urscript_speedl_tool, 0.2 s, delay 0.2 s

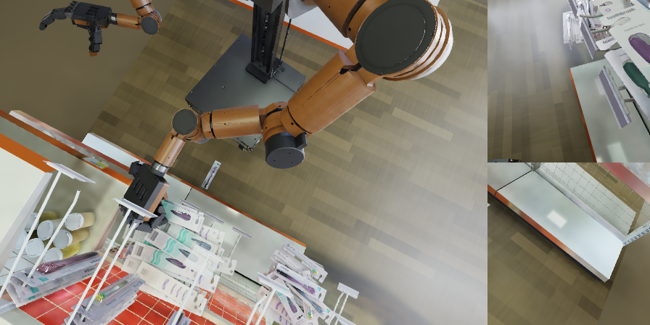R -715 885 693, -32 71 -63, 87 -5 -50, 150, tips -94 -46 167, -185 -207 115, -161 -231 111, -37 -91 43, -19 -109 35. L -274 762 -12, 34 92 -18, -4 -18 -98, 43, tips -92 74 149, -110 132 148, -74 136 149, -37 91 43, -18 109 35. Base. Head 24 29. Camera 1605, 0 98 18, 100 0 0

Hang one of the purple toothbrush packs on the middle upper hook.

speedl(in_tool([0.000, 0.000, 0.000, 0.00, 0.00, 0.00]), a=5) # right
rq_move(0) # right
set_thumb([0.000, 0.000, 0.000]) # right
set_index([0.000, 0.000, 0.000]) # right
set_middle([0.000, 0.000, 0.000]) # right
set_ring([0.000, 0.000, 0.000]) # right
set_little([0.000, 0.000, 0.000]) # right
speedl(in_tool([0.019, -0.004, -0.037, 0.00, 0.00, 0.00]), a=5) # left
rq_move(185) # left
set_thumb([0.000, 0.000, 0.000]) # left
set_index([0.000, 0.000, 0.000]) # left
set_middle([0.000, 0.000, 0.000]) # left
set_ring([0.000, 0.000, 0.000]) # left
set_little([0.000, 0.000, 0.000]) # left
set_base([0.000, 0.000, 0.00])
set_head([0.00, 0.00])
